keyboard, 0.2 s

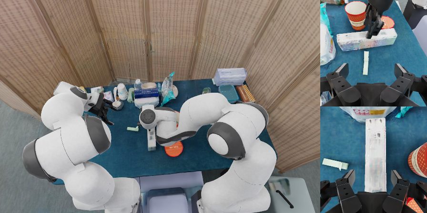R -66 1029 519, -3 94 35, 100 0 8, 66. L -266 928 520, 67 74 -7, -10 0 -100, 85. Camera 1141, 0 84 54, 100 0 0

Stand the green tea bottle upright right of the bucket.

R> d17 r31 w5 e1 z2
